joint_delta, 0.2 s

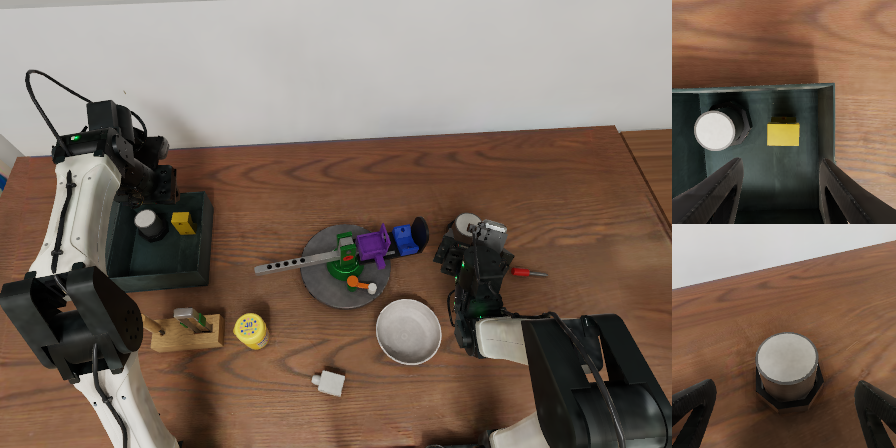R joints 1 98 25 49 19 11, 397 -298 97, 86 -32 -39, -36 -93 -4, 87. L joints 9 130 123 -65 3 10, 510 320 155, 32 -1 -95, -3 -100 0, 49. Camera 55 -3 819, 48 -3 -88, -6 -100 -1

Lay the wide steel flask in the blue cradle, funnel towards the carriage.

R484573472612461464501 L500500500500500500499
